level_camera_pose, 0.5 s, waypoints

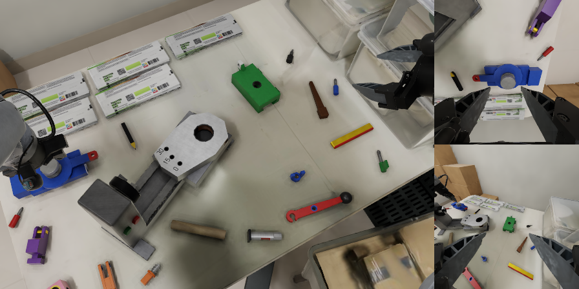R 269 513 409, -62 56 55, 65 -1 76, 82. L -363 702 323, -10 97 24, -91 1 -41, 59. Camera 809, 0 89 46, 100 0 0
R567628352438556555565499576082 L409675331490597524409501459059

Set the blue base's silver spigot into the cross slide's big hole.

L406677331490596525409501459060
